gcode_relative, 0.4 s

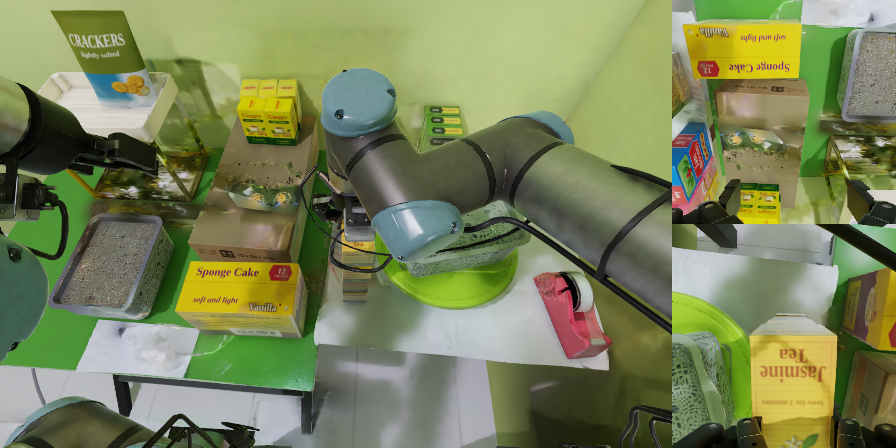R 410 43 240, 17 1 -99, -6 100 0, 48. L 375 360 419, 45 0 -89, 0 100 0, 87. Camera 73 37 771, 53 6 -85, 5 -100 -4

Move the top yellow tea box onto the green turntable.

T1 G91 G1 X-22.8 Y1.1 Z7.3 A0.0 B0.0 C10.4 S48.1
